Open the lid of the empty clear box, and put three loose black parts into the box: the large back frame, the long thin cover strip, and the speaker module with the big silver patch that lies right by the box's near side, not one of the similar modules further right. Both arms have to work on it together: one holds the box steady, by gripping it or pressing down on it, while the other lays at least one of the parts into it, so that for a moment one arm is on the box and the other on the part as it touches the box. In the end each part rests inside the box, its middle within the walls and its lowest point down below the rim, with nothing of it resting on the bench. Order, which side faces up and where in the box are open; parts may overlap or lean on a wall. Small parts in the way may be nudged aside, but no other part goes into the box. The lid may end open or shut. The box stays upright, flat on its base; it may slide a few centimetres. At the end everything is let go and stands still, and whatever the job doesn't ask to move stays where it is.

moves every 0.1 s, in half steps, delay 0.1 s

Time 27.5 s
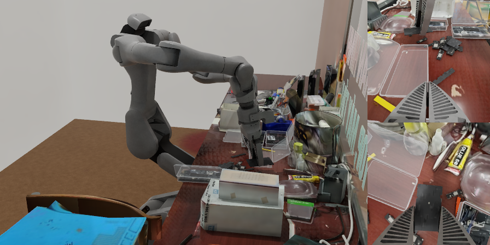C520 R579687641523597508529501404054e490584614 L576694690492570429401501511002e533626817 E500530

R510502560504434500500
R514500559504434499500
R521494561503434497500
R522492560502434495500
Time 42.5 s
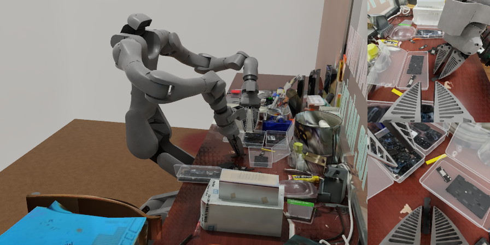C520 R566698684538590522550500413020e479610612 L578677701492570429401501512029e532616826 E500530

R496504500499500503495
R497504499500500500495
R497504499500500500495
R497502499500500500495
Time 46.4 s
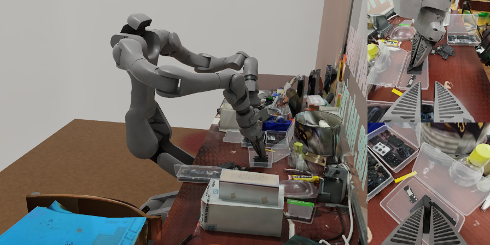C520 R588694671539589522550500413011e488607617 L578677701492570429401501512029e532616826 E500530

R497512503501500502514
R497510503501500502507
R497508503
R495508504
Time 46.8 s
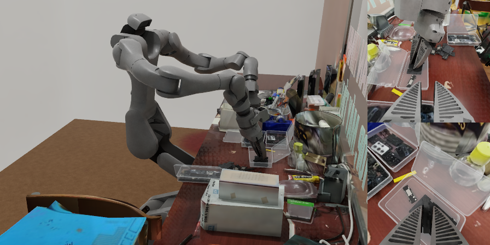C520 R588695671539589522550500413020e488607617 L578677701492570429401501512029e532616826 E500530

R494508502
R496506501
hold
hold
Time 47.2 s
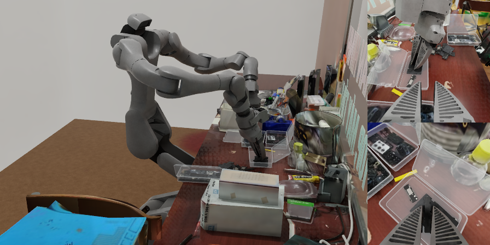C520 R588696672539589523550501413019e488607617 L578677701492570429401501512029e532616826 E500530

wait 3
R500476500
R500454500
R492420490499500498509
R480404482499500498509
R470414473499500498518
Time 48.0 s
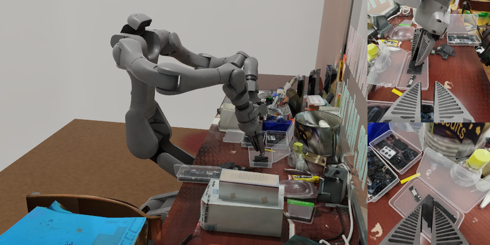C520 R585687672538590524550502413023e487603615 L578677701492570429401501512029e532616826 E500530

R464428467499500498515
R478456474497500499508
R497480486
R501492497
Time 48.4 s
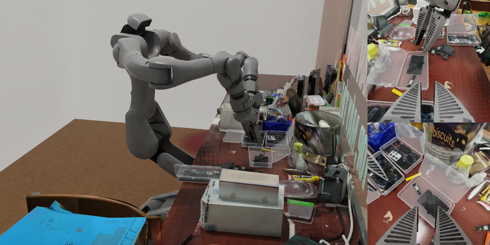C520 R580676668538590523550501414039e483598611 L578677701492570429401501512029e532616826 E500530

R500494500
R500494500
R502494499
R501494497
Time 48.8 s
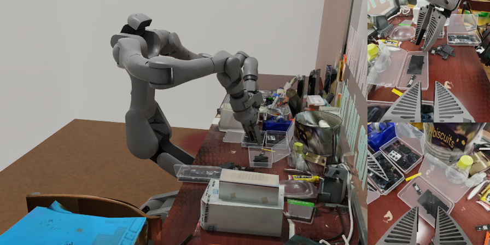C520 R580676668538590523550501414039e483598611 L578677701492570429401501512029e532616826 E500530

R502496499
hold
hold
hold
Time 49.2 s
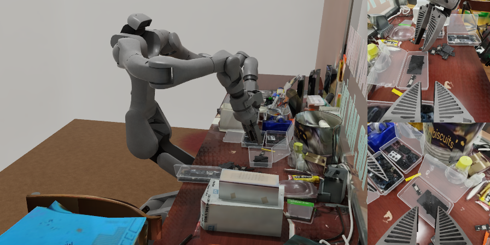C520 R580675667538590523550501414039e483597611 L578677701492570429401501512029e532616826 E500530

hold
hold
hold
hold
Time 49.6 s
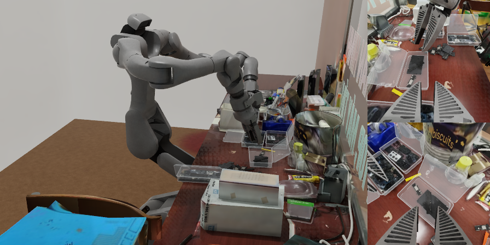C520 R580675667538590523550501414039e483597611 L578677701492570429401501512029e532616826 E500530

hold
hold
hold
hold
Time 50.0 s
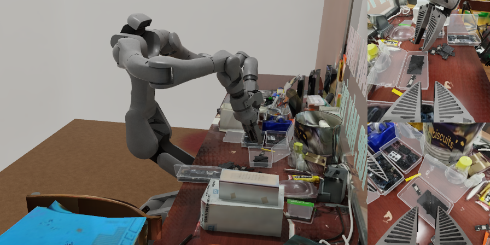C520 R580675667538590523550501414039e483597611 L578677701492570429401501512029e532616826 E500530

hold
hold
hold
hold
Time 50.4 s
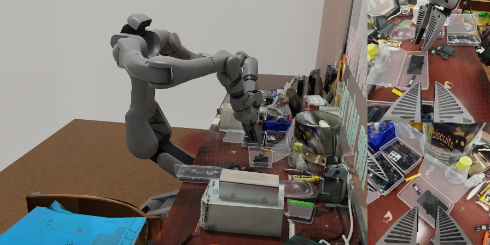C520 R580675667538590523550501414039e483597611 L578677701492570429401501512029e532616826 E500530

done
